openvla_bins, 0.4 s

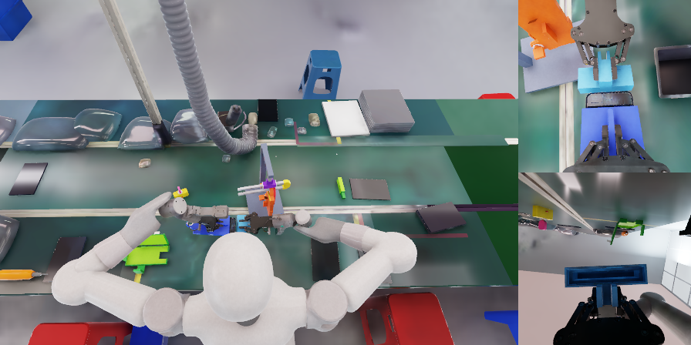R -69 219 1161, -96 13 24, 2 91 -42, 20. L -162 213 1135, 54 36 76, 0 90 -43, 8. Camera 1244, 2 -55 -84

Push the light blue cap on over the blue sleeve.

128 128 128 128 128 128 0 119 127 129 129 136 122 0
